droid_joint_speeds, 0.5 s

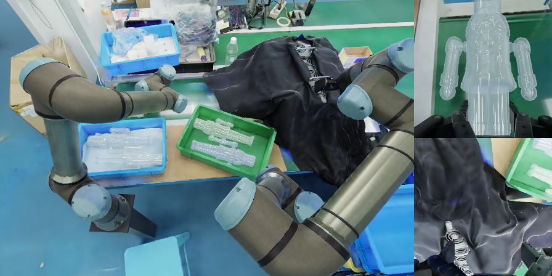R joints 46 -126 111 -94 -71 -40, 375 -440 406, 45 3 -89, 0 100 3, 88. L joints 57 -63 106 -117 -67 55, 553 313 18, 0 47 -88, 100 0 0, 52. Camera -165 -13 1011, 48 0 -88, 3 -100 2

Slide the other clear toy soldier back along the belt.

[0.00, 0.00, 0.00, 0.00, 0.00, 0.00, 0.00, -0.02, 0.00, -0.03, 0.05, -0.01, -0.05, 0.87]
